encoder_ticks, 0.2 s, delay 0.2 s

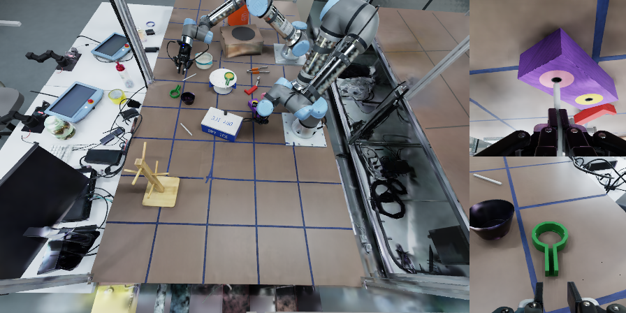R joints 92 -37 71 -144 -41 -65, 804 -11 74, 19 76 -62, 97 -24 0, 27. L joints -50 -76 -144 -88 64 -30, 263 265 88, -12 -70 -70, 99 -17 0, 6. Camera 467 1124 1014, -4 -47 -88, -100 -2 5
3091,1622,2857,405,1581,1305,27,1482,1182,414,1045,2771,1712,6

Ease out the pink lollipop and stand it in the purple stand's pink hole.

3091,1622,2857,405,1581,1305,26,1482,1169,406,1066,2770,1712,0
